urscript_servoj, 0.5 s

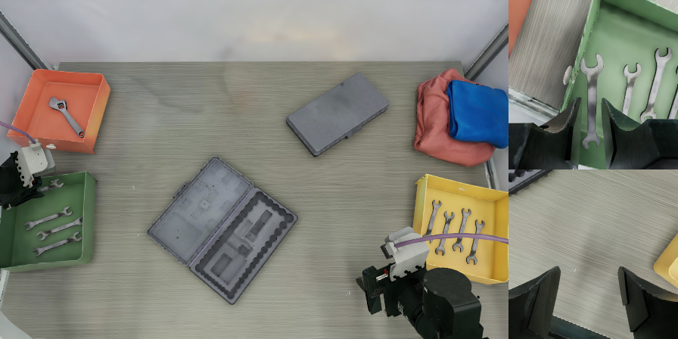R joints 13 40 32 -35 -7 -6, 213 -236 136, 68 29 -67, 39 -92 0, 61. L joints 30 122 99 -64 31 95, 397 477 72, 30 -42 -85, -89 -45 -9, 21. Camera 135 -7 863, 37 1 -93, 1 -100 0
servoj([0.2290, 0.6971, 0.5621, -0.6055, -0.1298, -0.1027]) # right
rq_move(87) # right
servoj([0.5312, 2.1266, 1.7364, -1.1248, 0.5453, 1.6582]) # left
rq_move(198) # left

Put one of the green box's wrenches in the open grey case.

rq_move(85) # right
servoj([0.0231, 1.5686, 1.1311, -0.5654, 0.1759, 0.4607]) # left
rq_move(239) # left
